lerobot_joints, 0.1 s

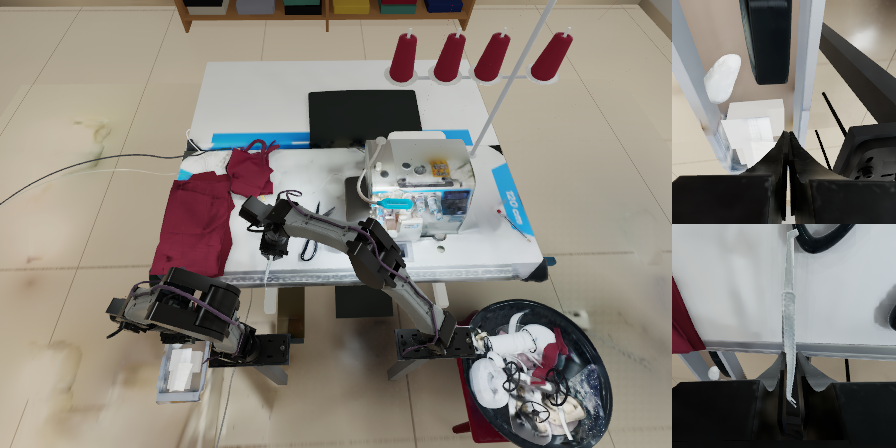R joints 58 137 119 -56 5 67, 258 201 52, 22 20 -96, -14 -96 -23, 9. L joints 76 82 36 -49 10 76, 36 412 8, 14 -13 -98, -1 -99 13, 0. Camera -179 42 971, 51 -3 -86, -4 -100 2
{"right_j1.pos": 58.2, "right_j2.pos": 136.6, "right_j3.pos": 118.7, "right_j4.pos": -55.7, "right_j5.pos": 4.9, "right_j6.pos": 66.9, "right_grip.pos": 10, "left_j1.pos": 75.8, "left_j2.pos": 82.3, "left_j3.pos": 36.2, "left_j4.pos": -49.4, "left_j5.pos": 9.6, "left_j6.pos": 75.9, "left_grip.pos": 0}

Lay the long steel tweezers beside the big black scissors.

{"right_j1.pos": 55.8, "right_j2.pos": 148.5, "right_j3.pos": 136.4, "right_j4.pos": -57.1, "right_j5.pos": 0.8, "right_j6.pos": 57.3, "right_grip.pos": 0, "left_j1.pos": 76.0, "left_j2.pos": 82.3, "left_j3.pos": 35.9, "left_j4.pos": -49.3, "left_j5.pos": 9.4, "left_j6.pos": 75.8, "left_grip.pos": 0}
